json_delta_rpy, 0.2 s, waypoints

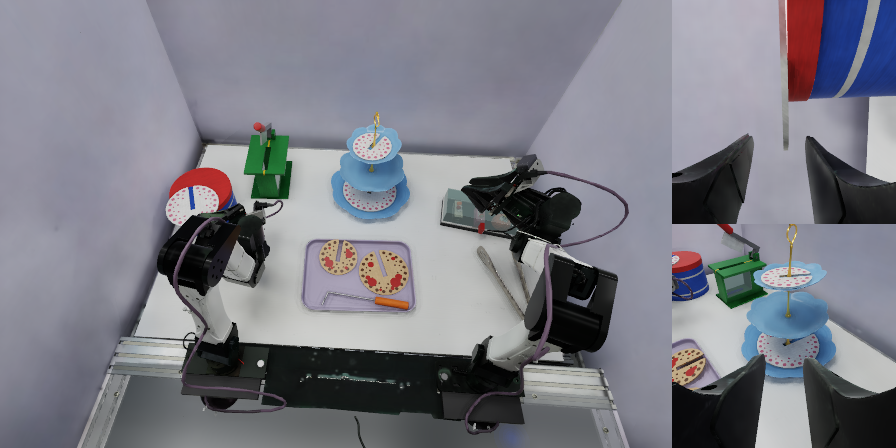R 387 -263 274, 60 79 12, 79 -61 0, 31. L 326 411 138, 64 77 -5, -5 -2 -100, 43. Camera -194 35 921, 56 3 -83, 6 -100 1

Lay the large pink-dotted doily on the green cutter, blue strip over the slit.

{"left": {"position": {"x": 11.0, "y": 2.0, "z": -0.5}, "rotation": {"roll": 0.0, "pitch": -1.0, "yaw": -0.1}, "grip": 0.45}}
